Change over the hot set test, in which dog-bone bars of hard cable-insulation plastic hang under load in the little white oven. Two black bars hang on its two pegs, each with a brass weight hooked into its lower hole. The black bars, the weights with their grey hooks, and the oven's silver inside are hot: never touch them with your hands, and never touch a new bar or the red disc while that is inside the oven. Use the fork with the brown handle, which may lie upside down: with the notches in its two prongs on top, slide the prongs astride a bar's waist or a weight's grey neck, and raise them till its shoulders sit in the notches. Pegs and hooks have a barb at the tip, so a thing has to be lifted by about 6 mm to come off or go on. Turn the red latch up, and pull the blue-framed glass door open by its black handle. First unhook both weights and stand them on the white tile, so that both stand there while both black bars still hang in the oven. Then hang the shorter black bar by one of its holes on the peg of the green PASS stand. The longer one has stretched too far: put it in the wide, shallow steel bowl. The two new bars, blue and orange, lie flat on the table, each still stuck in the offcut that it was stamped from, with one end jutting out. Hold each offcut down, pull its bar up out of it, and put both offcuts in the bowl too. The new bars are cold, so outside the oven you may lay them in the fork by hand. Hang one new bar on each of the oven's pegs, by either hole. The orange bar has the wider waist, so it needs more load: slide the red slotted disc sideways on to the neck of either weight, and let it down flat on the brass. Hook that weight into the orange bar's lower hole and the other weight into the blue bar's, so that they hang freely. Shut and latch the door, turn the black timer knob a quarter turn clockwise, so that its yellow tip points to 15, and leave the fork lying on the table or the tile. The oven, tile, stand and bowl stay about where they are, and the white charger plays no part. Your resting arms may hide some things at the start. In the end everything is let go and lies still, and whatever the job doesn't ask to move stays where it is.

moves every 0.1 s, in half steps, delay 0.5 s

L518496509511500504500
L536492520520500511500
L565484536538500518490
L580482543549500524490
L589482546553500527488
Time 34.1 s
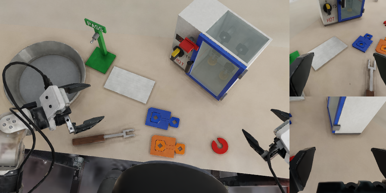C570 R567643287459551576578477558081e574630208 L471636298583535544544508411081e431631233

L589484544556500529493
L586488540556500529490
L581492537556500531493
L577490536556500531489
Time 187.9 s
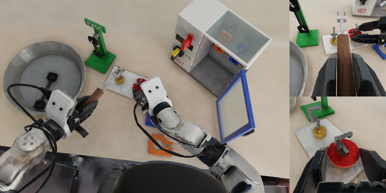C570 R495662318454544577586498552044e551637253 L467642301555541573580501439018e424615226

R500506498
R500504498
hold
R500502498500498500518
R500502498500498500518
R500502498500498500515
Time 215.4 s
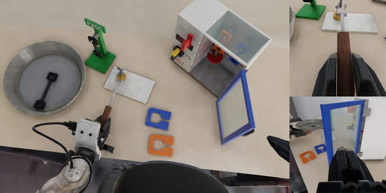C570 R565628273426509566567502574000e583601211 L471659295528544586594503467018e431627221

L479506542496508501490
L499512533
L503520528
L503514520
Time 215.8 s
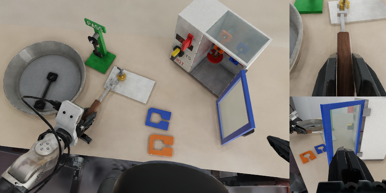C570 R565628273426509566567502574000e583601211 L462661301543556571585503447018e425618229

L504510513
L504504510
L508498511
L508496511
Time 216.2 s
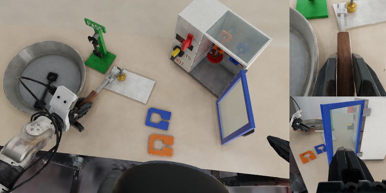C570 R565628273426509566567502574000e583601211 L460662307548557566580501440018e424618236

L508496509
L508498509
L510498509
L509498507
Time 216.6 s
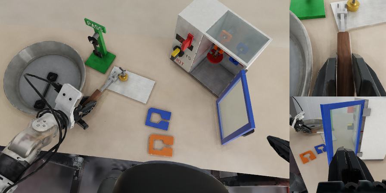C570 R565628273426509566567502574000e583601211 L462664309549558565580500440018e425620238

L509496507
L509496507
L509498507
L509498507
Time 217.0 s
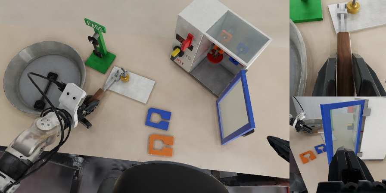C570 R565628273426509566567502574000e583601211 L464664309548558565580501440018e425621239

L509498507
L511496506
L511496506
L505498507
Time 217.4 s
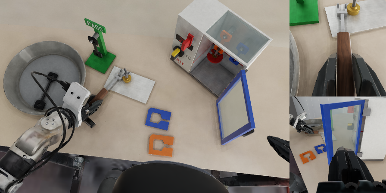C570 R565628273426509566567502574000e583601211 L466664310548558566580501440018e426622240

L501498506
L497498507
L497496507
L497496507
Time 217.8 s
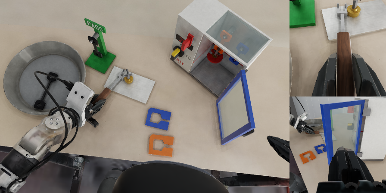C570 R565628273426509566567502574000e583601211 L469664310548558566580501440018e427623241

L495496507
L495498505
L497498505
L497498505
L498498502
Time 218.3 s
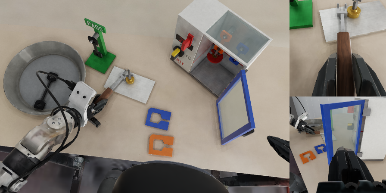C570 R565628273426509566567502574000e583601211 L470664310548558565580501440018e427623242

hold
hold
hold
L494496491
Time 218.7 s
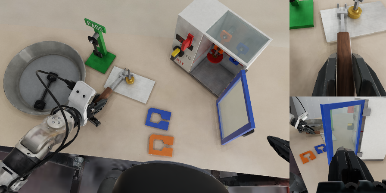C570 R565628273426509566567502574000e583601211 L469664311548558566580501440018e427623242

L489496484
L490494479
L495494483
L505494491
L512494498
L516498499
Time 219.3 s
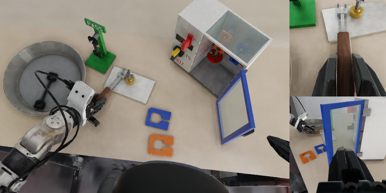C570 R565628273426509566567502574000e583601211 L468664310547558566581501441018e427623241

L516502497
L518506497
L518504497
L518504497
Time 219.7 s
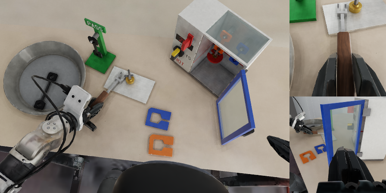C570 R565628273426509566567502574000e583601211 L467663308547558566581501441018e426621239

L517504495
L517504495
L517504495
L518504497
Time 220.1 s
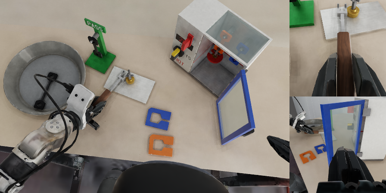C570 R565628273426509566567502574000e583601211 L469663308547558567581502441018e426622240

L520504497
L513504496
L509504494
L507504495
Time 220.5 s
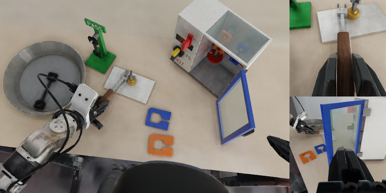C570 R565628273426509566567502574000e583601211 L471663309547558567581502441018e427623241

L507502495
L507502495
L506502497
L504502497
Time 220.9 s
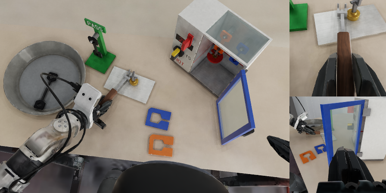C570 R565628273426509566567502574000e583601211 L473663309547558567581502441018e427624242

hold
hold
hold
L493496497
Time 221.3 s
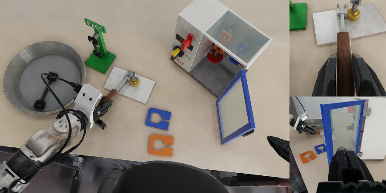C570 R565628273426509566567502574000e583601211 L473663309547558566581501441018e427624242

L485494492502498500490
L474490476
L471484462506498497490
L491482457508492497490
L511480460512486498490
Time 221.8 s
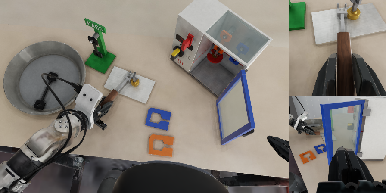C570 R565628273426509566567502574000e583601211 L474663308547558566581501441018e427624242

L528482463512482498490
L528486465508482499490
L529494467504484499490
L526502471500486502490
